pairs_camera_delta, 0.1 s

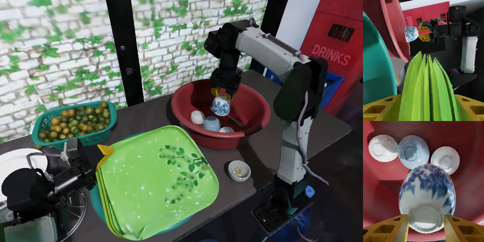R 154 -96 728, 3 63 77, 83 41 -36, 32. L -187 93 514, 75 -48 45, 7 -63 -78, 47. Camera 651, 0 -74 -67

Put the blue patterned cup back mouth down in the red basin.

R: position x=-34 y=-21 z=+4 rotation rx=+3.8 ry=-1.1 rz=+2.7 grip=-32 | L: position x=+0 y=+0 z=+0 grip=-45
